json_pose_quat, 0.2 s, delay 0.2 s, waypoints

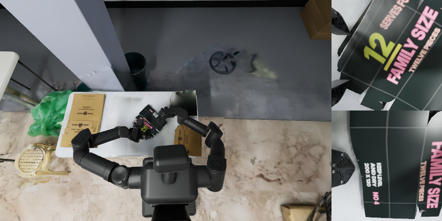R 500 66 37, 27 39 -88, 62 62 47, 0. L 278 204 27, 8 -17 -98, -22 -96 15, 82. Camera 64 12 1314, 33 0 -94, 0 -100 0
{"right": {"position": [0.500, 0.066, 0.037], "rotation": [0.054, 0.362, 0.899, 0.240], "gripper": 0.000}, "left": {"position": [0.278, 0.204, 0.027], "rotation": [0.082, 0.990, -0.108, 0.048], "gripper": 0.082}}

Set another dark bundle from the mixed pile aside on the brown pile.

{"right": {"position": [0.489, 0.077, 0.036], "rotation": [0.051, 0.363, 0.899, 0.241]}, "left": {"position": [0.288, 0.195, 0.028], "rotation": [0.091, 0.988, -0.108, 0.064]}}
